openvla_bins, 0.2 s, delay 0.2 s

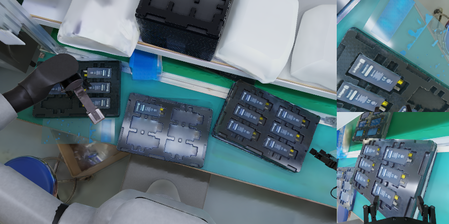R 515 141 865, -49 -49 72, 77 15 62, 71. L -337 -78 967, -19 13 97, -79 57 -23, 53. Camera 998, 0 -19 -98

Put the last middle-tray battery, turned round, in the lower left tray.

128 128 128 128 128 128 255 164 137 126 126 161 207 192
